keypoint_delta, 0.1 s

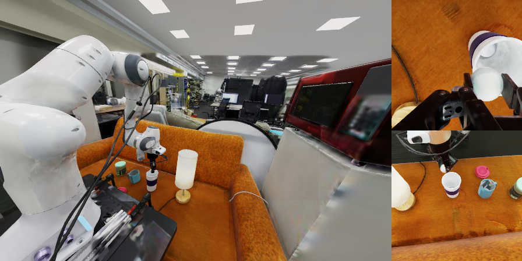R -272 602 672, -4 100 -3, -47 0 88, 37. Camera 817, 3 35 94, 100 -10 0

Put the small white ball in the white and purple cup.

R495510527497499500503501493
